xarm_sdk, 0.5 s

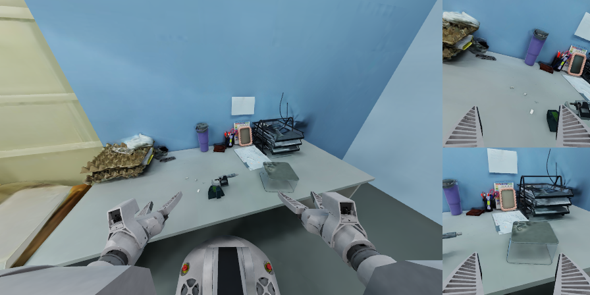R 212 -272 189, 93 -3 -36, -3 -100 1, 119. L 209 253 171, 92 -1 -38, 12 -94 31, 119. Base. Camera -120 26 603, 86 0 -50, -1 -100 -1
right.set_servo_cartesian([211.7, -271.8, 188.6, 178.1, -68.9, 0.1])
right.set_gripper_position(844)
left.set_servo_cartesian([209.4, 253.0, 171.4, 140.7, -60.5, 42.5])
left.set_gripper_position(843)
base.move(0.0, 0.0, 0.0)

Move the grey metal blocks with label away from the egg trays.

right.set_servo_cartesian([211.6, -271.8, 188.5, 178.1, -68.9, 0.1])
left.set_servo_cartesian([209.3, 253.0, 171.3, 140.8, -60.5, 42.4])
base.move(23.3, 6.5, -1.4)
